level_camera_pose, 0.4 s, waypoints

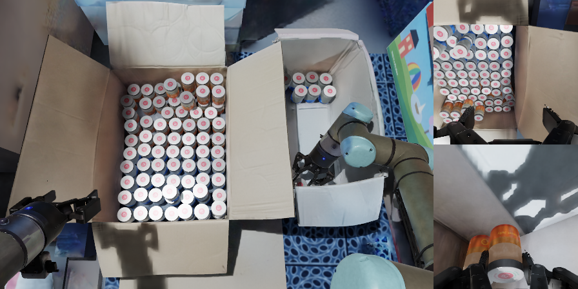R 286 997 148, -34 79 -51, 83 0 -56, 45. L -309 632 68, 1 88 48, -100 1 1, 88. Camera 1073, 0 96 27, 100 1 0
R571749287466579449583500444045 L423658267501588548400501501088

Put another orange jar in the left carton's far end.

R571717304464583457575498434005
